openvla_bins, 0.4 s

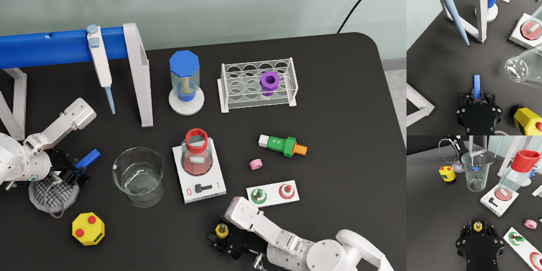R 37 186 985, -69 -11 72, 49 -80 35, 37. L -267 66 1047, 29 8 95, 71 65 -27, 18. Camera 1007, 0 -39 -92

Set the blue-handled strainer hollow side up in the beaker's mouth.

136 121 98 121 122 130 136 129 121 109 128 128 128 19
